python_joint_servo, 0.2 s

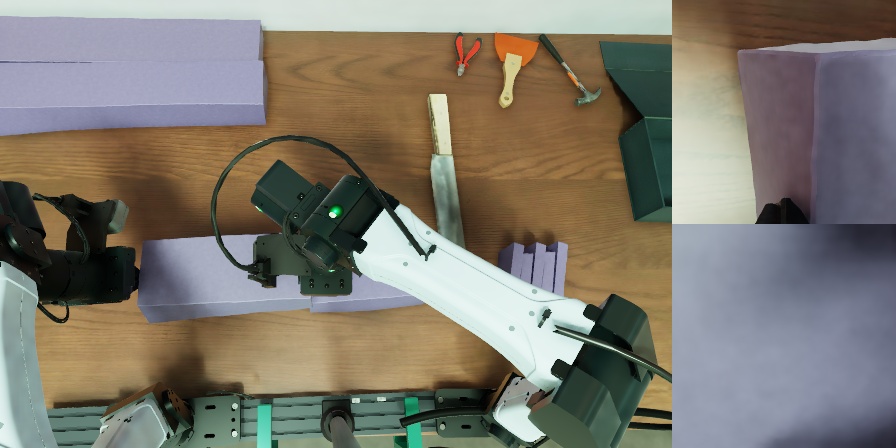R joints 53 101 85 -67 -3 -38, 213 29 145, 1 8 -100, 100 -1 1, 23. L joints 25 71 56 -73 20 25, 200 286 156, 16 -26 -95, 0 -96 27, 0. Camera 64 30 785, 32 -4 -95, -3 -100 4
right.servo_j([0.917, 1.767, 1.478, -1.167, -0.060, -0.667])
right.gripper.move(0.023)
left.servo_j([0.434, 1.238, 0.981, -1.273, 0.345, 0.439])
left.gripper.move(0.000)

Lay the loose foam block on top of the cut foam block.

right.servo_j([0.814, 1.628, 1.353, -1.153, -0.138, -0.814])
right.gripper.move(0.022)
left.servo_j([0.224, 1.167, 0.937, -1.224, 0.390, 0.151])
